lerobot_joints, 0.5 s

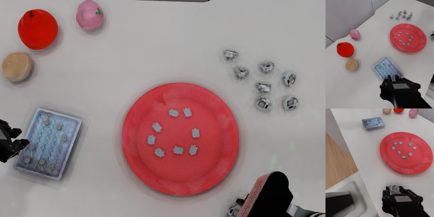R joints 19 86 -158 -112 20 48 22, 193 -104 21, 22 35 -91, 86 -51 1, 40. L joints -30 -47 153 97 76 26 -143, 305 298 119, 24 -29 -93, -77 -64 0, 19. Camera 109 38 780, 36 1 -93, 2 -100 0
{"right_j1.pos": 18.8, "right_j2.pos": 86.3, "right_j3.pos": -157.7, "right_j4.pos": -112.3, "right_j5.pos": 19.8, "right_j6.pos": 48.2, "right_j7.pos": 22.5, "right_grip.pos": 65, "left_j1.pos": -29.9, "left_j2.pos": -47.3, "left_j3.pos": 153.0, "left_j4.pos": 96.5, "left_j5.pos": 75.6, "left_j6.pos": 26.1, "left_j7.pos": -142.6, "left_grip.pos": 31}

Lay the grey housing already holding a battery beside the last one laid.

{"right_j1.pos": 19.0, "right_j2.pos": 81.8, "right_j3.pos": -154.8, "right_j4.pos": -121.8, "right_j5.pos": 21.9, "right_j6.pos": 54.5, "right_j7.pos": 25.6, "right_grip.pos": 65, "left_j1.pos": -30.1, "left_j2.pos": -47.4, "left_j3.pos": 153.0, "left_j4.pos": 96.5, "left_j5.pos": 75.7, "left_j6.pos": 25.9, "left_j7.pos": -142.7, "left_grip.pos": 32}
